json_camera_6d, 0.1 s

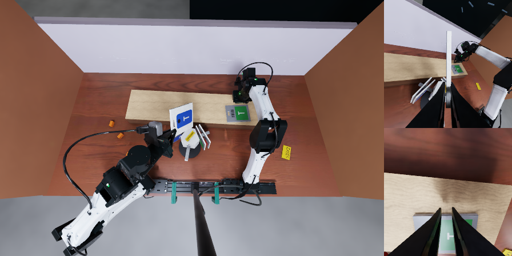R 273 -166 900, -2 10 99, 100 -5 3, 20. L -74 14 561, 50 -64 58, 83 18 -52, 7. Camera 896, 1 -34 -94
{"right": {"position": [0.273, -0.166, 0.900], "rotation": [-0.052, -0.993, 0.103, 0.998, -0.049, 0.027], "gripper": 0.020}, "left": {"position": [-0.074, 0.014, 0.561], "rotation": [-0.225, -0.748, -0.624, 0.833, 0.184, -0.521], "gripper": 0.007}}

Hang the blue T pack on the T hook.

{"right": {"position": [0.273, -0.166, 0.900], "rotation": [-0.051, -0.993, 0.103, 0.998, -0.049, 0.026], "gripper": 0.020}, "left": {"position": [-0.059, 0.039, 0.554], "rotation": [-0.007, -0.738, -0.675, 0.794, 0.406, -0.452], "gripper": 0.000}}
